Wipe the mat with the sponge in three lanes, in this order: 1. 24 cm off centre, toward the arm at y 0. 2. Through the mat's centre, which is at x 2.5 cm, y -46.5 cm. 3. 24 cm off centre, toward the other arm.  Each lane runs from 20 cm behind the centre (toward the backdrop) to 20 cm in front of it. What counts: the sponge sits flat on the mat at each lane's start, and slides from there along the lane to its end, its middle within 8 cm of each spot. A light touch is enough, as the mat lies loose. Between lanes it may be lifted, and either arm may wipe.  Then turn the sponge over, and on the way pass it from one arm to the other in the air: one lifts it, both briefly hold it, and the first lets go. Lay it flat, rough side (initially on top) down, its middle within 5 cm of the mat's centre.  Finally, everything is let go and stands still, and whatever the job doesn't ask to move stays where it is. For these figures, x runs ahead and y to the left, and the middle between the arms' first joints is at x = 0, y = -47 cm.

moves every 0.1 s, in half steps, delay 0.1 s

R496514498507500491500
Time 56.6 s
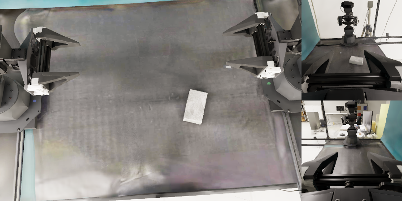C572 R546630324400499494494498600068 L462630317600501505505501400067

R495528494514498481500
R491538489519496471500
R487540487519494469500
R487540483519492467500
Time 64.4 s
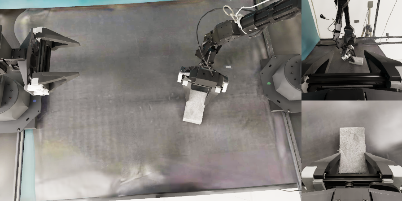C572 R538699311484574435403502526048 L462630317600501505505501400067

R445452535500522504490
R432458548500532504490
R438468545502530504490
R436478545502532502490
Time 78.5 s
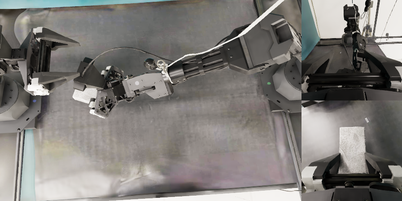C572 R458690321439576521533500594048 L462630317600501505505501400067

R541472586502530504490
R545476586504530502490
R545476584504530502490
R549480585504532500490
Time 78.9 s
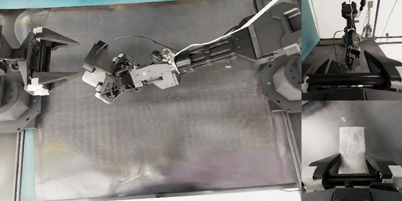C572 R466689335444576534552500586048 L462630317600501505505501400067

R551482583502532500490
R551482583502530502490
R555484581502532502490
R559484581504532502490
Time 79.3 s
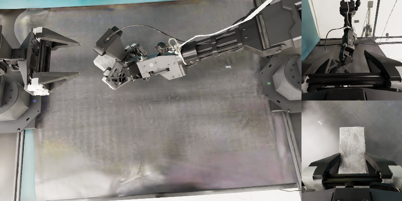C572 R473689345450576542565501576048 L462630317600501505505501400067

R558486577504532500490
R560490577504532500490
R561492580504534500490
R562494576504532500490
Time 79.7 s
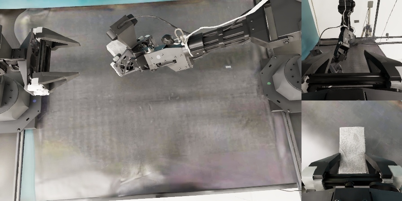C572 R482689356458575551578501563048 L462630317600501505505501400067

R562498576504532500490
R564502576504532500490
R562506574504532500490
R544502552504522498490
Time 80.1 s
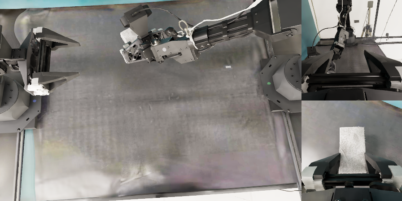C572 R492692366468575558588501547048 L462630317600501505505501400067

R538504545504520498490
R537510541502520500490
R536514543502518500490
R534518543504516496490
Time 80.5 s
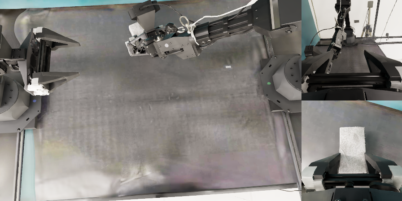C572 R496693372474575561593502537048 L462630317600501505505501400067

R533518537504514496490
R526516526502510496490
R523522518503508494490
R521526518503508494490
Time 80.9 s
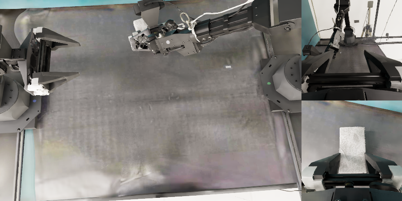C572 R499694375476574563595503532048 L462630317600501505505501400067

R519526518503508494490
R519526518503508494490
R517524517503508494490
R515520515502508496490
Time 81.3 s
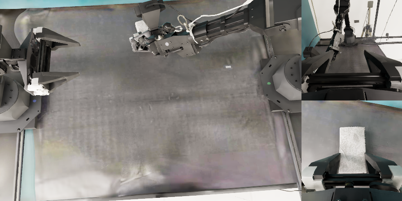C572 R500698376480575563596501529048 L462630317600501505505501400067

R513514515502506496490
R511508515
R509504515
R509504515
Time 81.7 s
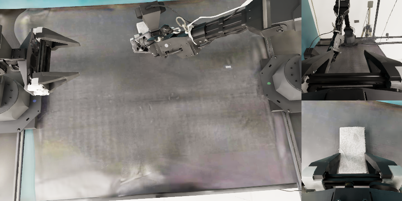C572 R500699376480575563596501528048 L462630317600501505505501400067

R509504515
R507504513
R505502508
R504502504
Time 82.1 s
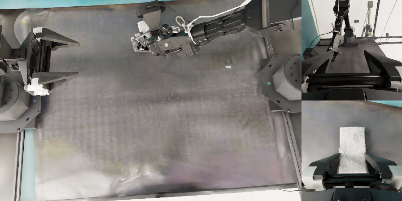C572 R501700377482574564596500527048 L462630317600501505505501400067

hold
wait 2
R500500478
R498502454500502502490
R498502428
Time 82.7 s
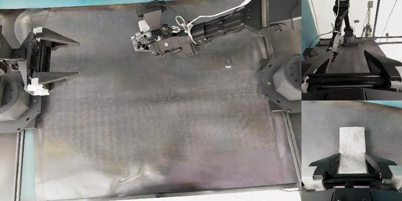C572 R502699377483574565597500525048 L462630317600501505505501400067

R496502405
R498504409
R502504410
R504504410
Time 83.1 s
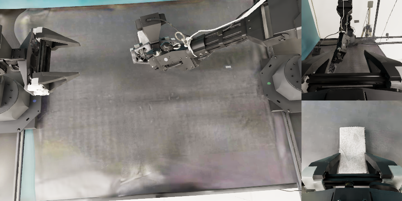C572 R501699364483574565597501525048 L462630317600501505505501400067

R503504418498496498490
R504504412498492498490
R502504410500490498490
R501504414500490500490
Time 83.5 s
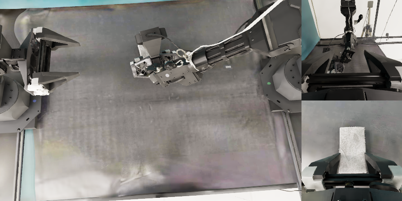C572 R501699349482574565596500527048 L462630317600501505505501400067

R504504408498488500490
R504504408498486500490
R507506416498486498490
R508504412498484498490
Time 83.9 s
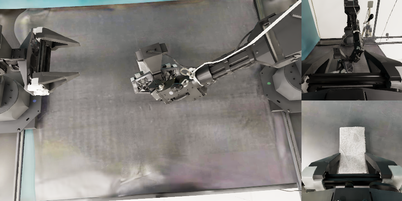C572 R501699338478574564594500533048 L462630317600501505505501400067

R508504406498484498490
R507504414500484500490
R510502412500482500490
R510504409500478500490
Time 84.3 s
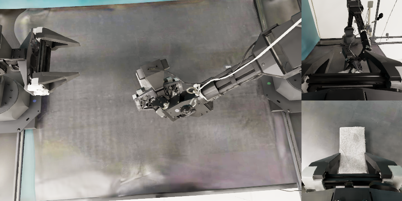C572 R502699326473574562592500540048 L462630317600501505505501400067

R509504416500480498490
R512504413498478498490
R514504411498474498490
R513506417498476498490
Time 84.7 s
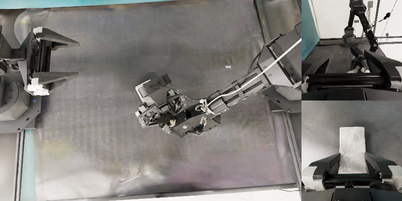C572 R503699313466574558587500550048 L462630317600501505505501400067

R512502411500472500490
R516504407500470498490
R515504419500472498490
R515504415500470498490
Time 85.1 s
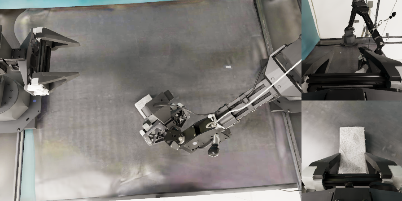C572 R504699300458574553579501562048 L462630317600501505505501400067

R516504411500466498490
R515504421500468498490
R517504415500466498490
R520504411500464498490
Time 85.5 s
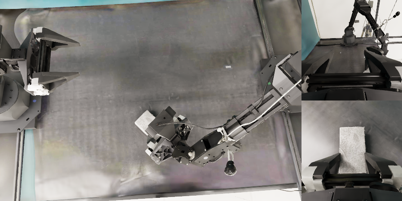C572 R505699288450574545568500574048 L462630317600501505505501400067

R518504429500472498490
R511480465500486500490
R504458498500498500490
R495450534500508502490
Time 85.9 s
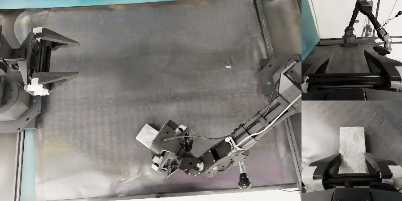C572 R506699281447574541560499580047 L462630317600501505505501400067

R487446555498514504490
R487456557498514502490
R494472570500514500490
R502482574500514500490
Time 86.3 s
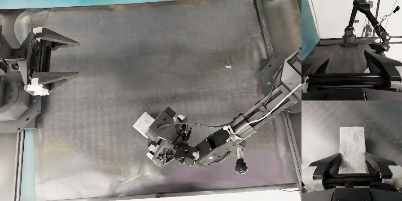C572 R504693291450574545567500574047 L462630317600501505505501400067

R503484581500516500490
R501482556500510502490
R505484557498510502490
R511486563498512502490
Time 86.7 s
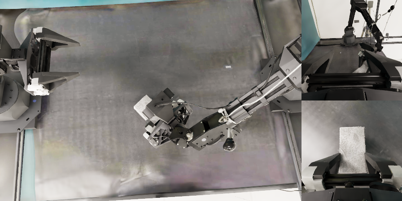C572 R504692303455574549573499569047 L462630317600501505505501400067

R514486573498514502490
R511488559500512502490
R515488558500512502490
R521488560500512502490
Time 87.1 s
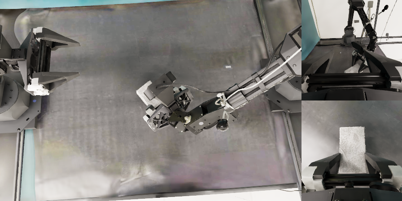C572 R506692314459574553578499562047 L462630317600501505505501400067

R526488572498514502490
R517490556498510502490
R523490556500510502490
R531492557500512500490
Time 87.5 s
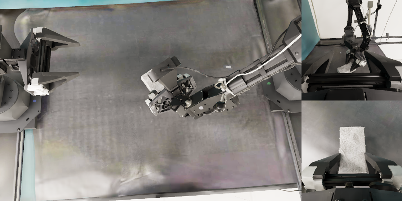C572 R509691326463574556583499556047 L462630317600501505505501400067

R536490569500516502490
R527492555500512502490
R532492551500510500490
R540494554500512500490
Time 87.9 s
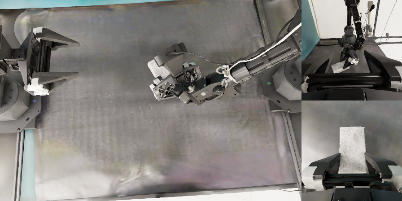C572 R514691336468574559588499548047 L462630317600501505505501400067

R547496564500514500490
R536496549500510500490
R540496546500510500490
R548498550500512500490
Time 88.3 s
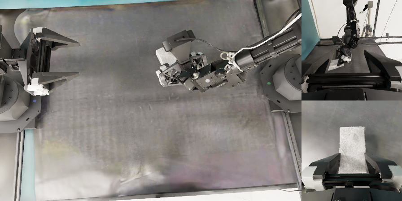C572 R521690346473574561591499541047 L462630317600501505505501400067

R555498561500516502490
R542498544500512500490
R545498540500510500490
R553500543500512500490
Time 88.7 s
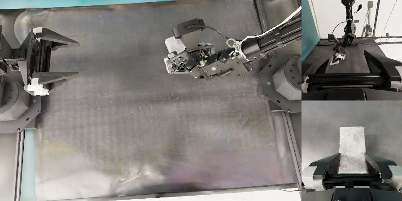C572 R528690355478574564594500533047 L462630317600501505505501400067

R563500556500514500490
R549500542500510500490
R553504539500512500490
R561504537500512498490
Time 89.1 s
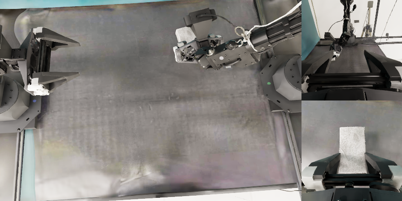C572 R538689364483574565597501524047 L462630317600501505505501400067

R568504546500514498490
R551504535500512500490
R553508533500512500490
R561514533500512498490
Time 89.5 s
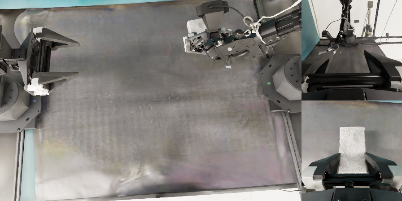C572 R545690370488574567599501517047 L462630317600501505505501400067

R573516542500516498490
R558514531500512498490
R548518524500510498490
R545524518500508498490
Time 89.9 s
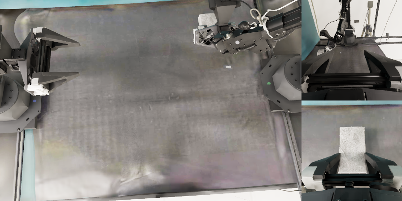C572 R555692377494573568600502507047 L462630317600501505505501400067

R544526520498508496490
R541526518498508496490
R537524513498508496490
R528522504499504494490
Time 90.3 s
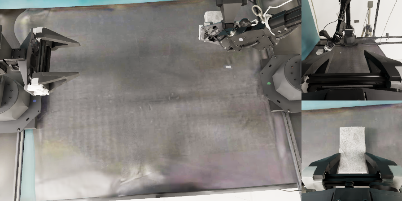C572 R560693380496573568600503502047 L462630317600501505505501400067

R522524500499502494490
R518526498497502494490
R516528497497502494490
R518530498497502494490
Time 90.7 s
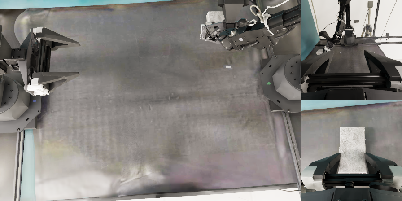C572 R561696381498573568600503500047 L462630317600501505505501400067

R516528497499502494490
R516526497499502494490
R516522495499500494490
R516516495499500494490
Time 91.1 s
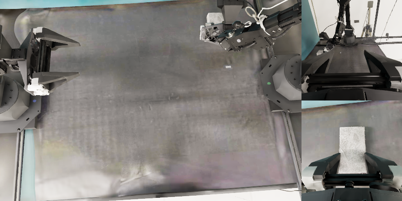C572 R562698382499573568600503499047 L462630317600501505505501400067

R515514493497500494490
R513512493497500494490
R513512493499500494490
R512510495
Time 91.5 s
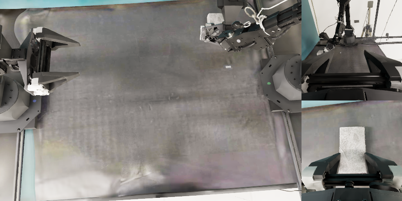C572 R562699382500574568600502498047 L462630317600501505505501400067

R510508495
R508506497
R506504499
R502502498
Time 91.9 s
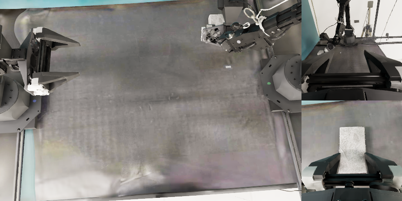C572 R563700381501574567600500498047 L462630317600501505505501400067

hold
hold
hold
hold
R500502498
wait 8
R494502473
R490504449
R486504425
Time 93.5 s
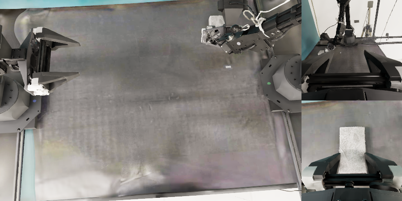C572 R562700376501574568600500498047 L462630317600501505505501400067

R489504417498496500490
R491504415498494498490
R497502446
R497502444498496500490
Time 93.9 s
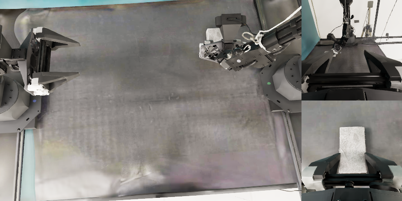C572 R560700364499574567600500502047 L462630317600501505505501400067

R498502434500492500490
R495502417500488500490
R498502411498482500490
R501504414498480500490
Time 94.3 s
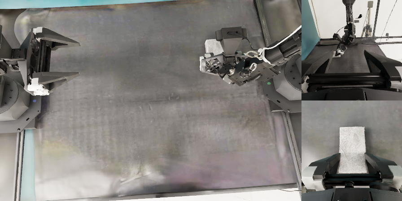C572 R559700352494573568600500509047 L462630317600501505505501400067

R503502414498478498490
R503502414500476498490
R506502412498472500490
R505502418498472500490
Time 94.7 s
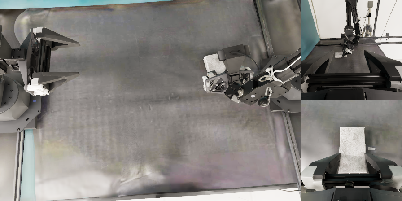C572 R559700337484573566597500524047 L462630317600501505505501400067

R507502418498468500490
R509500418500466500490
R508502434498472500490
R510502433498470500490
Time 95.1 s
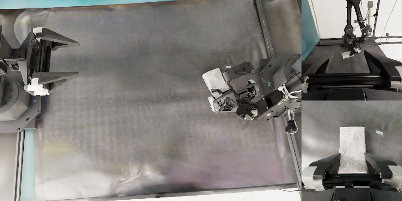C572 R559700323471573561590500543047 L462630317600501505505501400067

R512502429498466498490
R509502445500474498490
R509502443500470500490
R510502435500464500490
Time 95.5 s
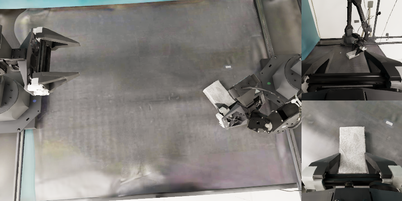C572 R561700313459573554580500560047 L462630317600501505505501400067

R513502421498456498490
R515502419498452498490
R517502421498452498490
R519502423498452498490
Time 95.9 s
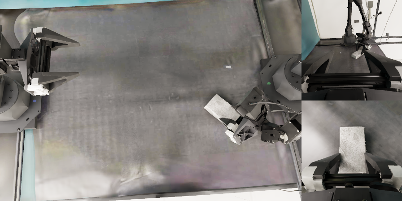C572 R563700301448573543564500577047 L462630317600501505505501400067

R519500423498452498490
R518500431498456498490
R512502449498468500490
R512500459498474500490
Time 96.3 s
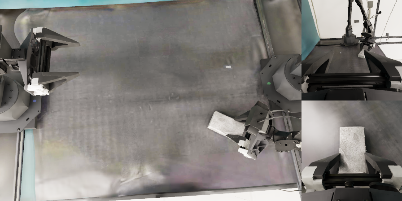C572 R565700290439574529543500590047 L462630317600501505505501400067

R511500463500476498490
R511500467500478498490
R511500471500480498490
R508500477498486500490
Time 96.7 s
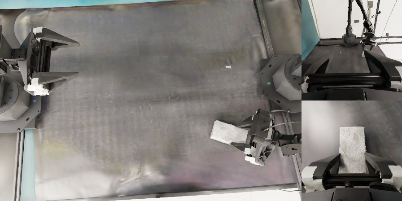C572 R566700285436574522532500595047 L462630317600501505505501400067

R503494484498492500490
R501488492498494500490
R500484498
R498480498496496502490
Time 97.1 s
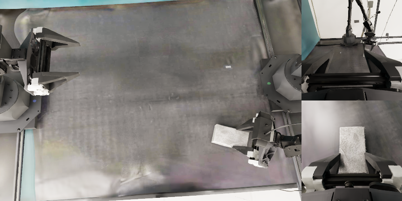C572 R567699283435574518528501596047 L462630317600501505505501400067

R498480498
R498486498
R498490500
R500492500
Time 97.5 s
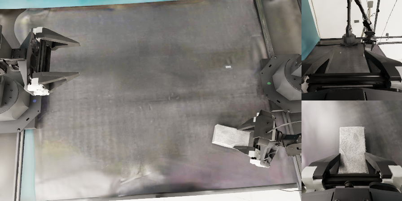C572 R566698283435574517527502596047 L462630317600501505505501400067

R500494500
R500494500
R498494500
R498496502
R500498502
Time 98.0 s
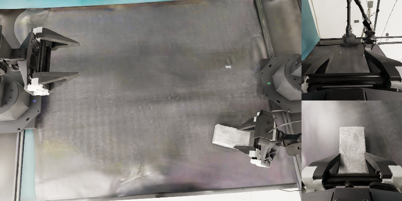C572 R567697283435574517527502596047 L462630317600501505505501400067

hold
hold
R492476503496494500490
R485454509494486499490
R475440516490482501490
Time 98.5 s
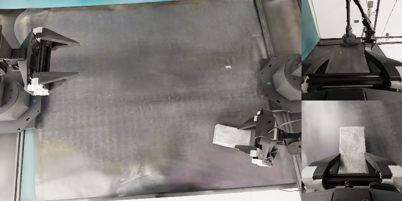C572 R566693283434574512521503598047 L462630317600501505505501400067

R468440519488482501490
R464442521488482503490
R462444523488482503490
R460446523488484505490
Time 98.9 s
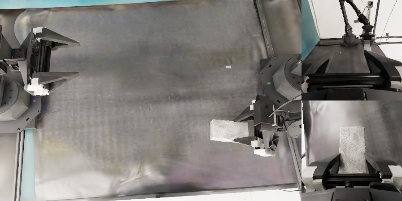C572 R560682287432573499509509599047 L462630317600501505505501400067

R460448525487484507490
R458450524487484509490
R456452524487484511490
R456452522487486515490
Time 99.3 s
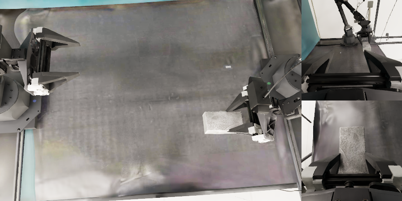C572 R552672293428568486496516599047 L462630317600501505505501400067

R454452522488488517490
R452452522488488519490
R452452524490490519490
R450450526488492523490
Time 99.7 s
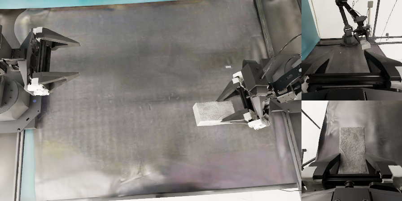C572 R546665297423560479487518597047 L462630317600501505505501400067

R448450524490492525490
R448450524489494529490 L512498501500500496500
R446450525491494529490 L526496504501498492500
R446452525493496532490 L540496505501498490500
